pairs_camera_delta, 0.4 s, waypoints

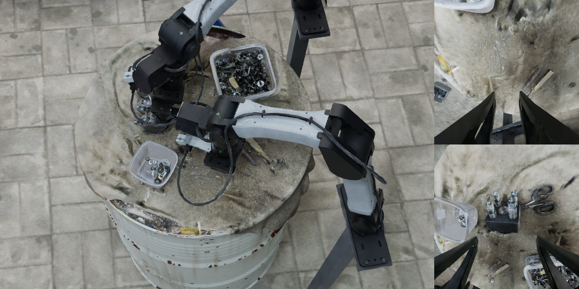R -118 -100 1586, -18 49 86, 10 -85 51, 97. L 19 39 1542, 1 39 92, 35 -87 36, 40. Camera 1533, 0 -38 -92

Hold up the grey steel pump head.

R: position x=-3 y=+3 z=-1 rotation rx=-1.1 ry=+0.2 rz=+0.1 grip=+1 | L: position x=+0 y=+0 z=+0 grip=+1
